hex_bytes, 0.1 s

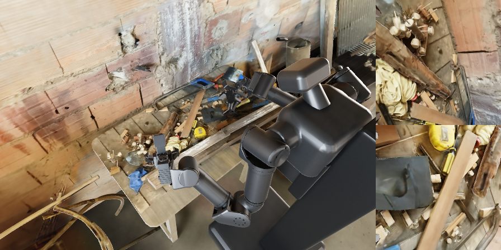R 185 1116 959, -65 76 -10, -16 0 99, 107. L -120 1020 619, -17 60 78, 98 0 21, 107. Camera 1175, 0 80 60, 100 0 0

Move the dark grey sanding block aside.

82C7E38027CD7E581F00B800800800800800800000
